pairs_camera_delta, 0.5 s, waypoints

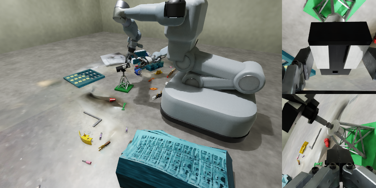R -56 -257 1495, -77 55 -33, -18 31 93, 0. L -145 -265 1390, -35 83 43, 26 53 -81, 60. Camera 770, 1 -84 -54

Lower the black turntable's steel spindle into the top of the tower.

R: position x=+0 y=+0 z=+0 | L: position x=+0 y=+7 z=+4 rotation rx=-0.1 ry=-0.1 rz=-0.1 grip=-41
